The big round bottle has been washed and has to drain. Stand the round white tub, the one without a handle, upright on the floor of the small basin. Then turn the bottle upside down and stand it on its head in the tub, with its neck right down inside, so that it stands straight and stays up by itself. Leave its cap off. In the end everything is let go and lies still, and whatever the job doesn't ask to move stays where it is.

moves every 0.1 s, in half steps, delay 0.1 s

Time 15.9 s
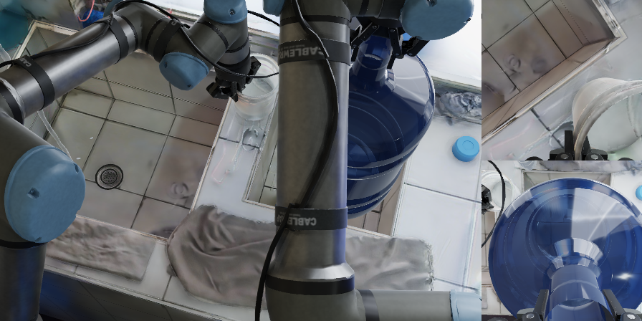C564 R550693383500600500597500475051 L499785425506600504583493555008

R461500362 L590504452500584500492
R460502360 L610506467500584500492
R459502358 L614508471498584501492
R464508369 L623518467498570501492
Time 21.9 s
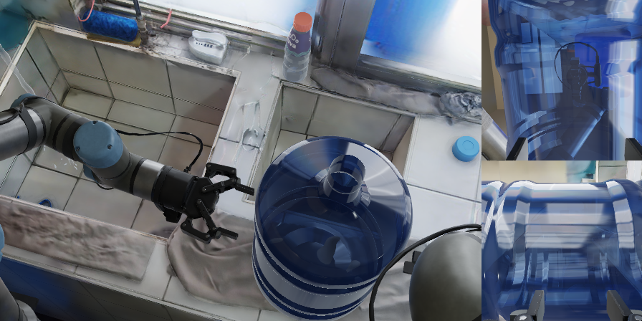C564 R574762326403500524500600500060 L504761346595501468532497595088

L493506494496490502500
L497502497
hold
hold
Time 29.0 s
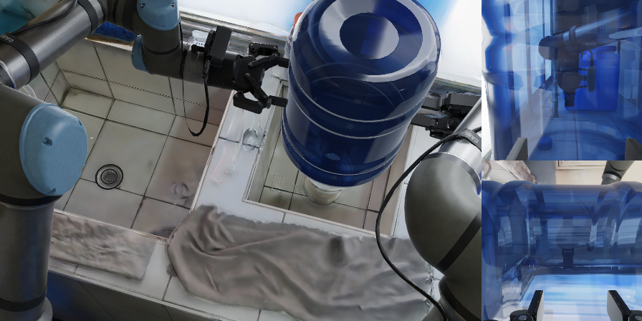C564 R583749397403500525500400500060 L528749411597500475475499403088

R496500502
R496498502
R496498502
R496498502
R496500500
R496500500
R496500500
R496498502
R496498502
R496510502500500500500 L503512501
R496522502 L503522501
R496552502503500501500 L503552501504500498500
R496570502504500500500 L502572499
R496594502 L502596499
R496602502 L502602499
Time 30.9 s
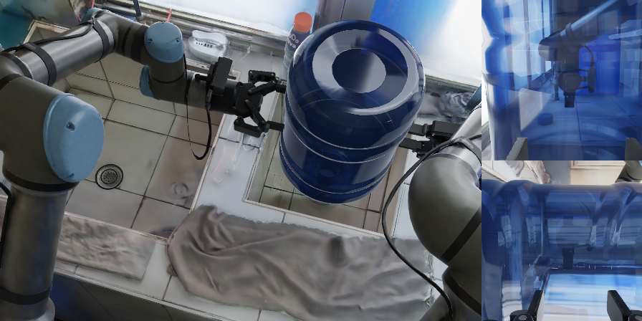C564 R583776397403500525499400498060 L528776412597500475475501403088

R496532500 L500534500
R496528500 L502528499
R500514500 L497516499
R504508500 L496508500
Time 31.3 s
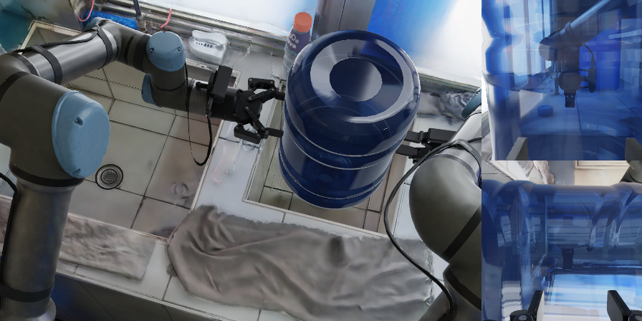C564 R583782397403500525499400498060 L528782412597500475475501403088

R508500499 L489504500
R509500496 L487502501
R507500497 L492502501
L497498499
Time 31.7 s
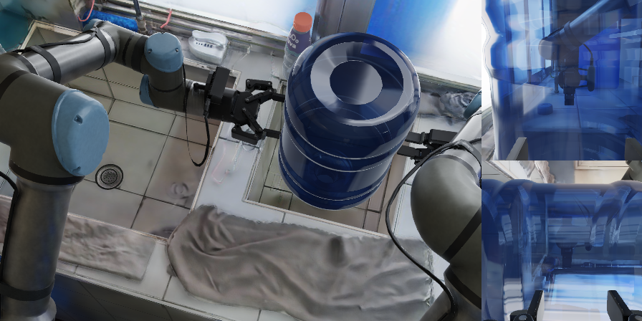C564 R584783397403500525500400498060 L527783412597500475475501403088

hold
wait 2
R514500496500500500508 L486498504
R525500493500500500508 L473498508
R543500490500500500527 L455500511
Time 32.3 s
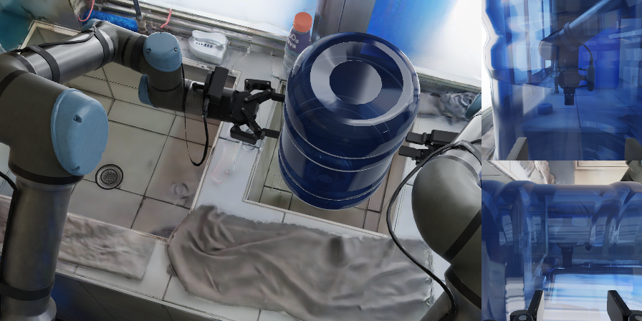C564 R586783397403500525500400498064 L526783412597500475475501403088

R551500486500500500520 L448500512
R545500489500500500519 L455500511
R534500492500500500507 L466498508
R514500496 L485498505
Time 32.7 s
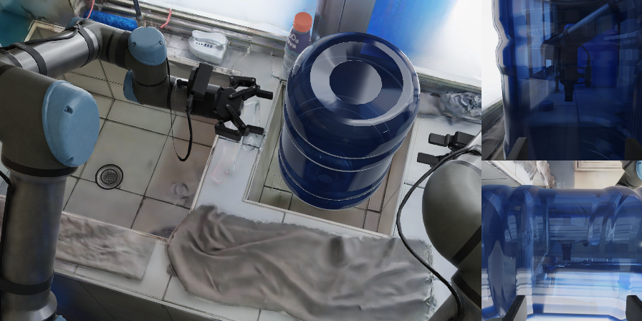C564 R594783395403500525500400498087 L518783414597500475475501403088

R507500497 L492498501
R500500500
hold
hold
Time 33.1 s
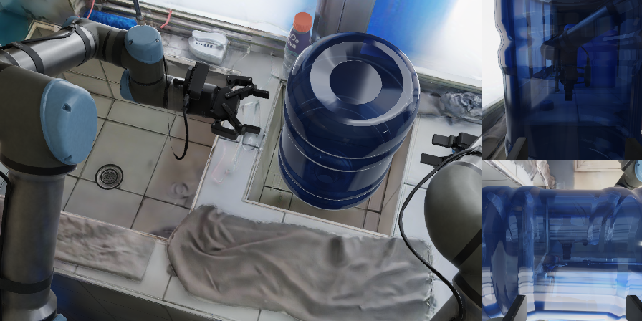C564 R595783394403500525500400498087 L516783415597500475475501403088

hold
hold
hold
hold
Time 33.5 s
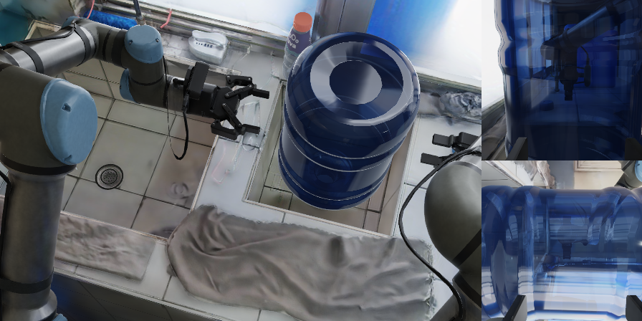C564 R595783394403500525500400498087 L516783415597500475475501403088

hold
hold
hold
hold
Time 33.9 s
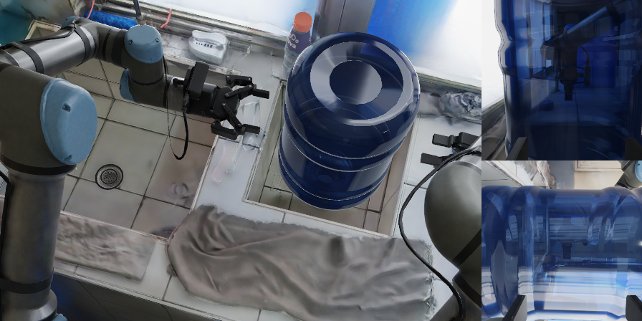C564 R595783394403500525500400498087 L516783415597500475475501403088

hold
hold
hold
hold
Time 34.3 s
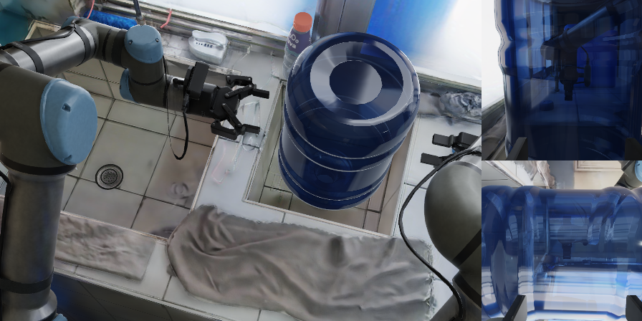C564 R595783394403500525500400498087 L516783415597500475475501403088

done
